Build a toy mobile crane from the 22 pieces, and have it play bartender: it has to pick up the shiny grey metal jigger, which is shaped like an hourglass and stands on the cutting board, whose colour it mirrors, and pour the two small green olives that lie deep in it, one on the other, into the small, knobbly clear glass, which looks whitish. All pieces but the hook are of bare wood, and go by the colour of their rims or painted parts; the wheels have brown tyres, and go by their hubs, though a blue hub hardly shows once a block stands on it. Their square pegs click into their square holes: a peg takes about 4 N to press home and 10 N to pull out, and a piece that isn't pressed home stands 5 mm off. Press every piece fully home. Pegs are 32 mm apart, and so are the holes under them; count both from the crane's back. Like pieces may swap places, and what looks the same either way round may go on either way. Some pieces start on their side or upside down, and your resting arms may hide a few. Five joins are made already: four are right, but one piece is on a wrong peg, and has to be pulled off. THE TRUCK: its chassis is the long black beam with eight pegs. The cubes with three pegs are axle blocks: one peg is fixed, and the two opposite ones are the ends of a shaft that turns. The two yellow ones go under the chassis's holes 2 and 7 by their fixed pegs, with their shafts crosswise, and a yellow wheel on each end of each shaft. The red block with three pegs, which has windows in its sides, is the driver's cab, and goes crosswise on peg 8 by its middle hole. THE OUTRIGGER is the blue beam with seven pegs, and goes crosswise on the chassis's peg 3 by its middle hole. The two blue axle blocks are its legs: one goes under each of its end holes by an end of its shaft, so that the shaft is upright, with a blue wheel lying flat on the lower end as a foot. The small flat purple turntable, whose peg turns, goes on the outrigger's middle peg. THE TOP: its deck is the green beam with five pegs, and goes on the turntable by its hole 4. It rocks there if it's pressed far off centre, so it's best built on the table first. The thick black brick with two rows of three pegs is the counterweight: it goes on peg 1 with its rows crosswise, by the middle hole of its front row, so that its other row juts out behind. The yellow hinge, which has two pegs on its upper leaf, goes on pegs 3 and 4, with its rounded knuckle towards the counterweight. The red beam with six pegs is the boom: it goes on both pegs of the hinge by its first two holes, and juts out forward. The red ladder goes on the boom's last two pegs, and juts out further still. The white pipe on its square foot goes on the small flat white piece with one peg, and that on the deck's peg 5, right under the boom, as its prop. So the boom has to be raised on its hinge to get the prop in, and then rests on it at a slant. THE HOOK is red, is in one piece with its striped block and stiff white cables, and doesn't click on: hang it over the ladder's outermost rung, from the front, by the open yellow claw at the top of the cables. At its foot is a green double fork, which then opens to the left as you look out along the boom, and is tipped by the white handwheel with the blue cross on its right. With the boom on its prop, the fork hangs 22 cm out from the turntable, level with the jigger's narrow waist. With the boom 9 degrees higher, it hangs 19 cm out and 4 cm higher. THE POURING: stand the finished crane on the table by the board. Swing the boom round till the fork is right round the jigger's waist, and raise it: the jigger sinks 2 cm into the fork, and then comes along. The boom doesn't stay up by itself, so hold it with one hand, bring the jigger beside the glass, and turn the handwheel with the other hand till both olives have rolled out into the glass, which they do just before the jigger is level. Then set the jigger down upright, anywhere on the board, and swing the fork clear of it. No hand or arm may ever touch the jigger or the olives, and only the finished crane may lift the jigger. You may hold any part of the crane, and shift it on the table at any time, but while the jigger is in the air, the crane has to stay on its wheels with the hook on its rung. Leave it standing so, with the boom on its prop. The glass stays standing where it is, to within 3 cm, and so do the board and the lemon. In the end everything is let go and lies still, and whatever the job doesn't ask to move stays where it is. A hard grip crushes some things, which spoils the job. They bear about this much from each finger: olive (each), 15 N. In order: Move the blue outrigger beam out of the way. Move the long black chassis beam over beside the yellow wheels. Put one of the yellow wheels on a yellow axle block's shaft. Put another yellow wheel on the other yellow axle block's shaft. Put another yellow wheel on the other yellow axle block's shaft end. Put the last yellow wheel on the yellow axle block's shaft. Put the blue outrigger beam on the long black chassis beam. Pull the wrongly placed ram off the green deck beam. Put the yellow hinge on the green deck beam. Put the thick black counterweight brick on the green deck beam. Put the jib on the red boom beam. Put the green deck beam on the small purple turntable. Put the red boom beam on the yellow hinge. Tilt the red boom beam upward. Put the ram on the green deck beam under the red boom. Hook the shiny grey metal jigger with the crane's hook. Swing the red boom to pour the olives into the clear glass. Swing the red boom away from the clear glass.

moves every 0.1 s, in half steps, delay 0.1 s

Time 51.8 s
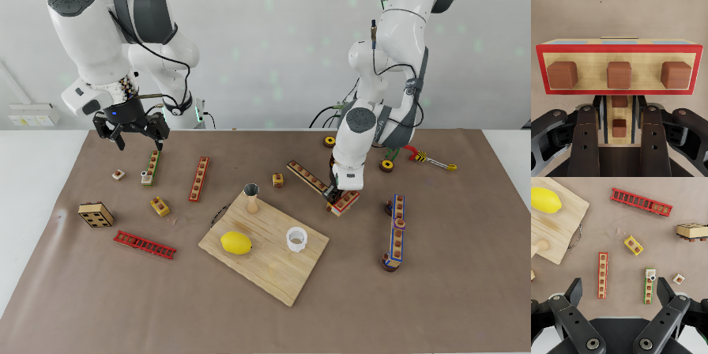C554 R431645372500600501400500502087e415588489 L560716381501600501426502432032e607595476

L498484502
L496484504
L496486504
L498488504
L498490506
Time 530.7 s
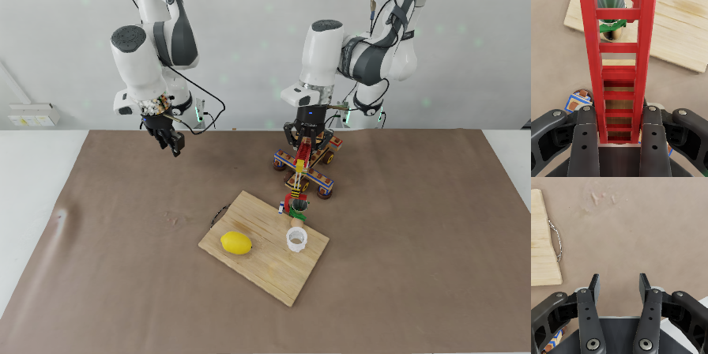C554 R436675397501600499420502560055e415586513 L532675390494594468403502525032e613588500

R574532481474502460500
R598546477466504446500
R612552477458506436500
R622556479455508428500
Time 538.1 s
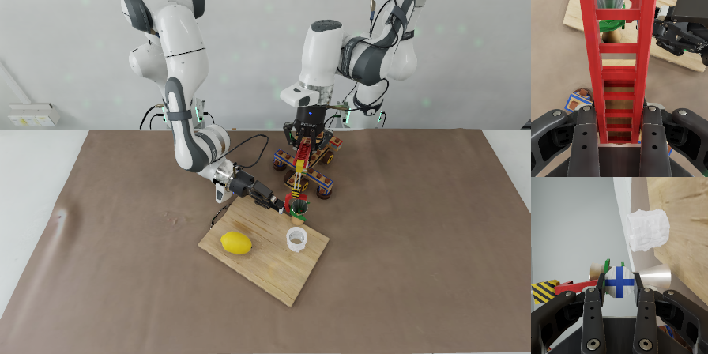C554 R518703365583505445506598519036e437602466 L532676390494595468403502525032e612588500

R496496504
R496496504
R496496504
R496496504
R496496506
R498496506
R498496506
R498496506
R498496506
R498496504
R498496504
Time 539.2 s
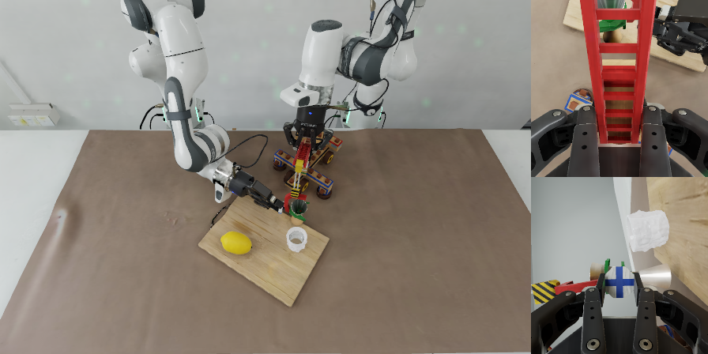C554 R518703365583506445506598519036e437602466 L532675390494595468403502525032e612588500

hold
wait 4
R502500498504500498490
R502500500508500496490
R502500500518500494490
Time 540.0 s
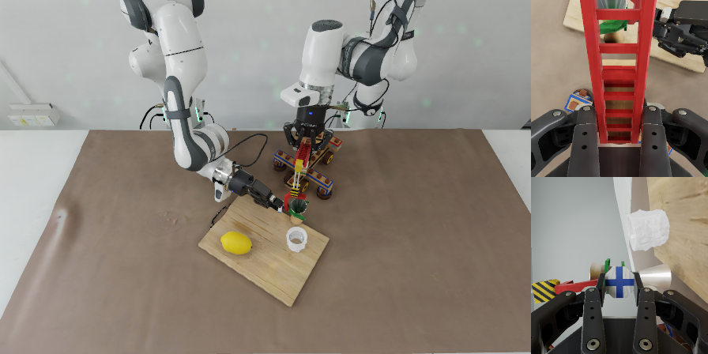C554 R517702366583506445506598519036e436602467 L532675390494595468403502525032e612588500

R502502498528500492490
R500502498540500490490
R500502496546498488490
R500504494550498486490
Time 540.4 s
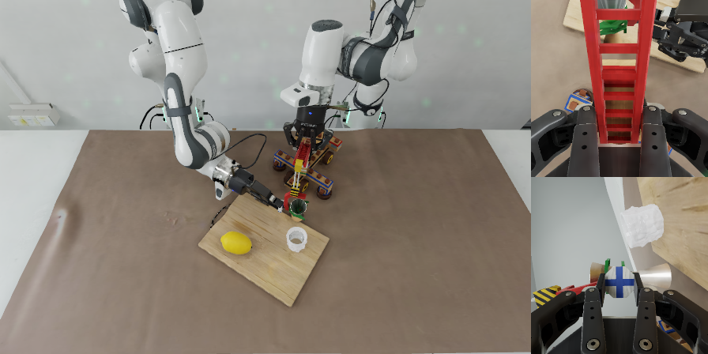C554 R517702367583511446510593534036e435601468 L532675390494595468403502525032e612588500

R502504492550498486490
R504506492552498486490
R506506492552500486490
R506506492552500486490
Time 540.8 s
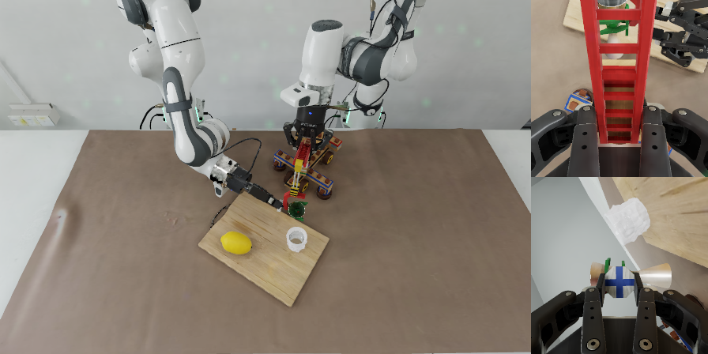C554 R517702367585518450516580557036e434600469 L532675390494595468403502525032e612588500

R506508492552500486490
R506508492552498486490
R506508492552498486490
R506508492546500488490
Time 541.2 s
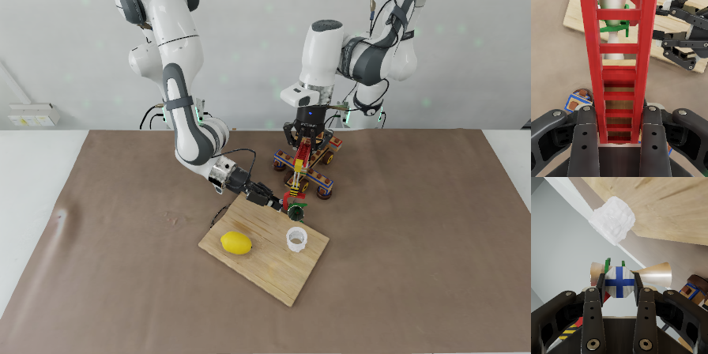C554 R517702367587524456521561576036e433599469 L532675390494595468403502525032e612588500

R508508492542500490490
R510508494534500492490
R510508494528498494490
R510508494518498496490
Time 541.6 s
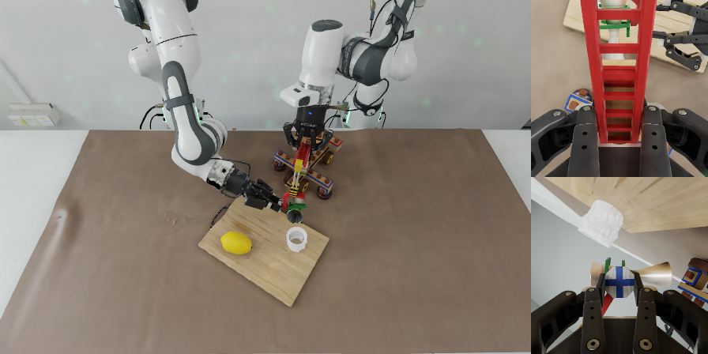C554 R517702367588527460524546585036e432599469 L532675390494595468403502525032e612588500

R510508492510498498490
R510510492506498500490
R510510492
R510510492
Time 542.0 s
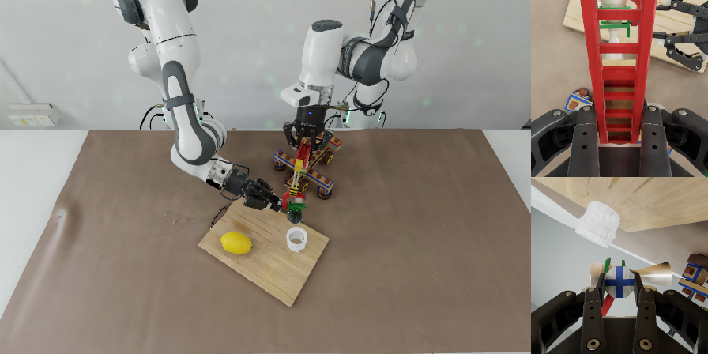C554 R517702367588528461524543587036e432599468 L532675390494595468403502525032e612588500

R510510492
R510510492
R508510492
R506510494
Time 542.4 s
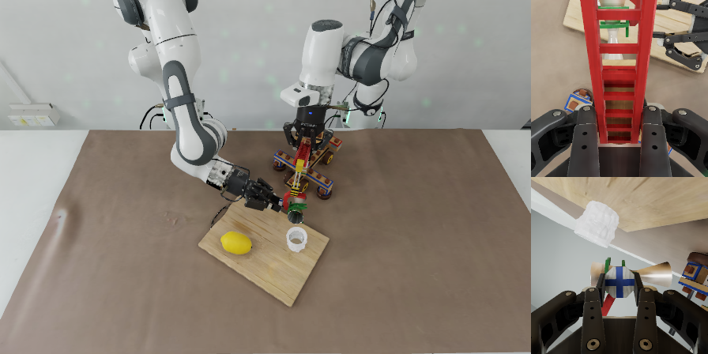C554 R517702366588528462524542588036e432600468 L532675390494595468403502524032e612588500

R504510496
R502510500
R502508504
R500506504
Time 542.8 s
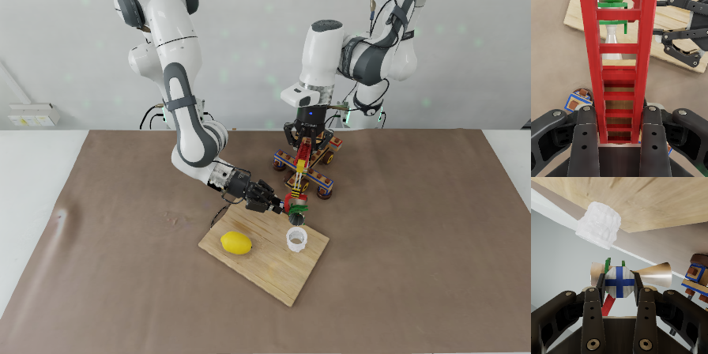C554 R518702366588528462524542588036e433600467 L532675390494595468403502524032e612588500

R498506504
R498506504
R498506504
R498506502508500498490
R498506500516500496490
R500504498522500494490
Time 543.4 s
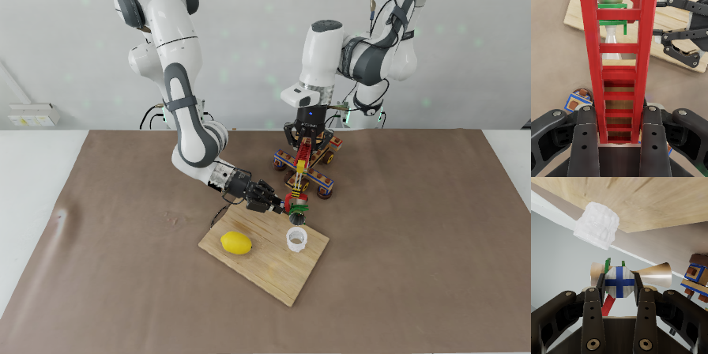C554 R518703366588529463524539589036e433601467 L532676390494595468403502524032e612588500

R500502494524500494490 L498496500
R502502492524500494490 L498496500
R502502492524500492490 L498496500
R504502492524500492490 L500496500
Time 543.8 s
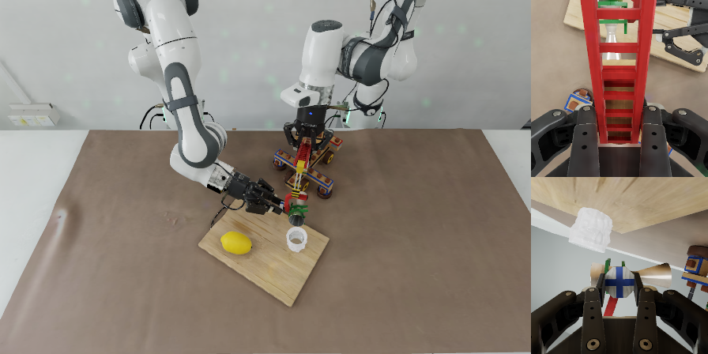C554 R518703366589532467525526593036e432601466 L532676391494595468403502524032e612588500

R504502492522500492490 L500496498
R506502494520500492490 L500496498
R506502494518500494490 L500496498
R506502494516500494490 L500496498
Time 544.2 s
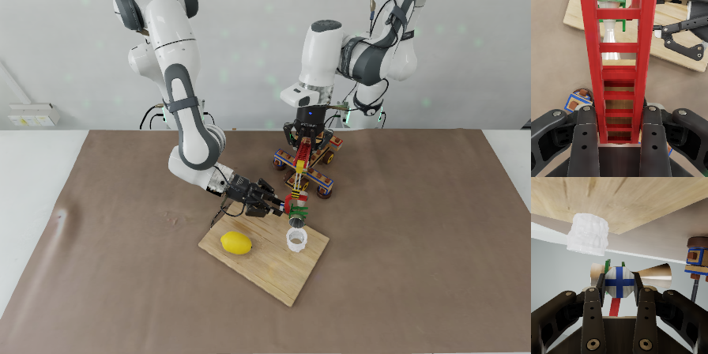C554 R518703365590533470526515595036e432602465 L532676391494595468403502524032e612588500

R504502494516500494490 L500496498
R504500496514500494490 L500496498
R504500496514498494490 L500496498
R504500496514498494490 L500496498
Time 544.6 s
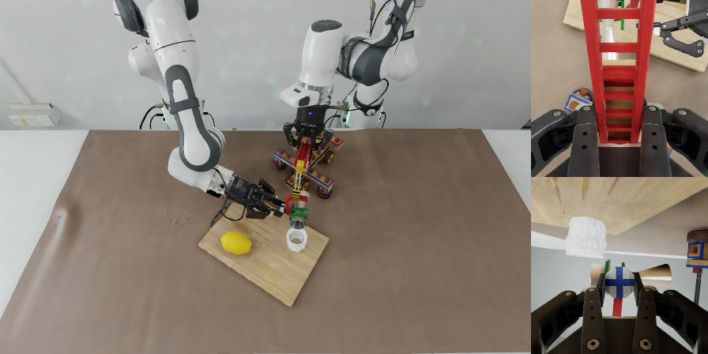C554 R519703364590533473526506596036e432603464 L532676391494595468403502525032e612588500

R504500498514498494490 L500496498
R504500498512500494490 L500496498
R504502500512500494490
R502502500512500494490
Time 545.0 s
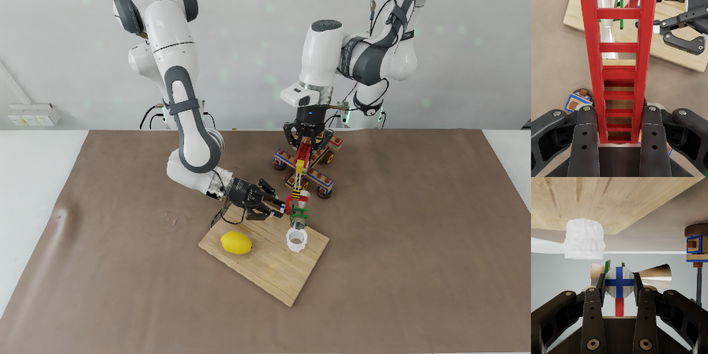C554 R519703364591533475527500596036e432603463 L532675391494595468403502525032e612588500

R502502500514498494490
R502502500514498496490
R502502500514498496490
R502504500514500496490
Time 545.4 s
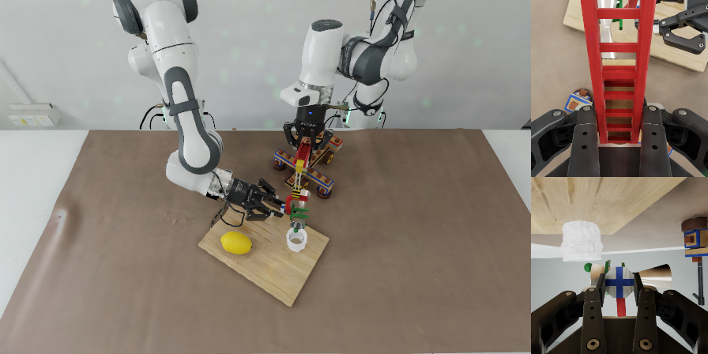C554 R519703364592533477526493596036e432603462 L532675391494595468403502525032e612588500

R502504500512500494490
R502504502512498494490
R500504502514498494490
R500504500510498496490
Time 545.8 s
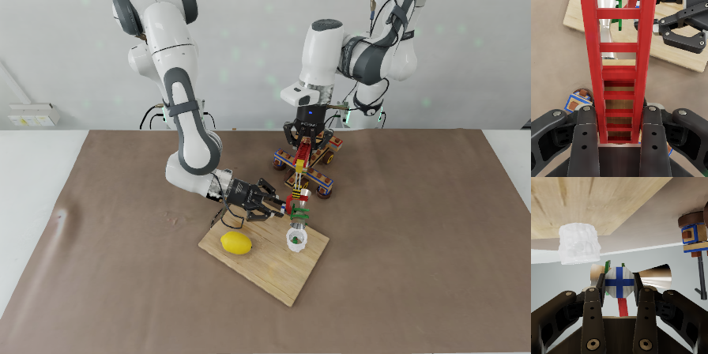C554 R519702364592533479526486596036e432604462 L532675391494595468403502525032e612588500

R498504500506500498490
R498504500
R500504502
R500504500
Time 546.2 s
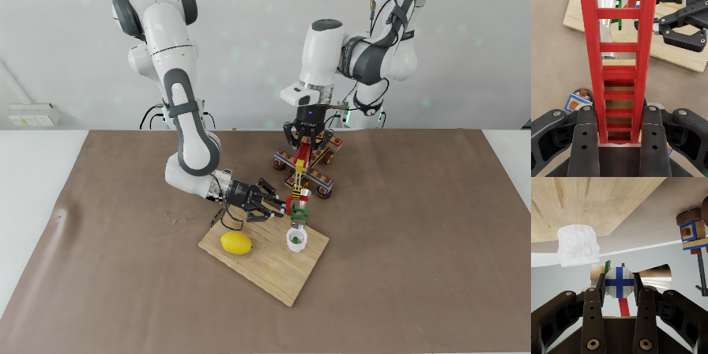C554 R519703364592533480526484595036e432604461 L532675391494595468403502525032e613588500

R498504500
R498504500
R498504500
R498504500
R498504500
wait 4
R498502502494500500490
R496502502490500502490
R496502504480500504490
R494500504470500508490
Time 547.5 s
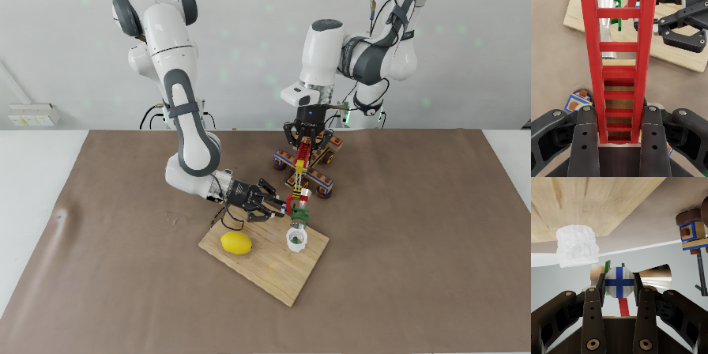C554 R519703364593532480525486596036e432604461 L532675390494595468403502525032e613588500

R494500504460502510490
R492500506454504512490
R492498510448506514490
R490496516448506514490
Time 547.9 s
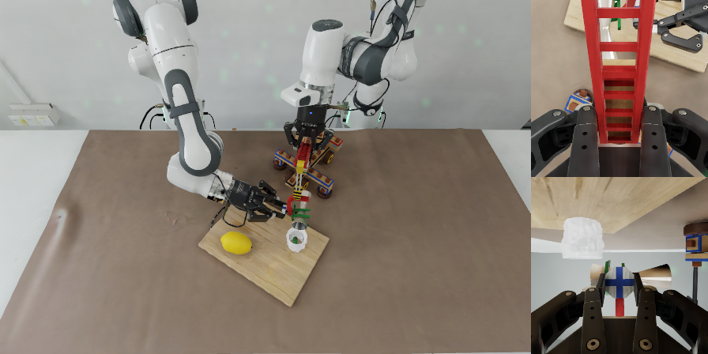C554 R520703363592532475524507597036e432604462 L532675390494595468403502525032e613588500

R488496520446506516490
R486494522448506516490
R484492524448506518490
R484492524448506518490
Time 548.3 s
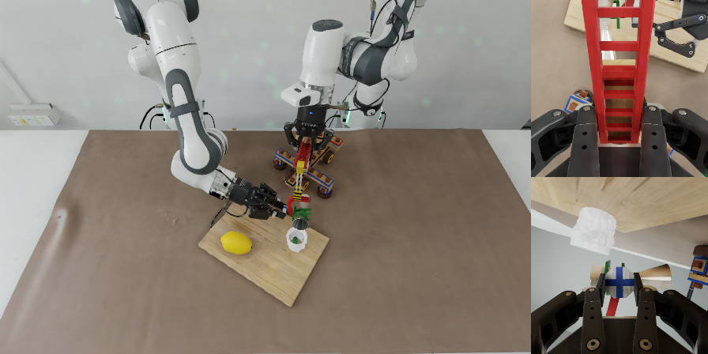C554 R520703363590529467523534591036e433603463 L532675390494595468403502525032e613588500

R484490524446506518490
R484490524446506516490
R484490522446508516490
R486490520448508516490
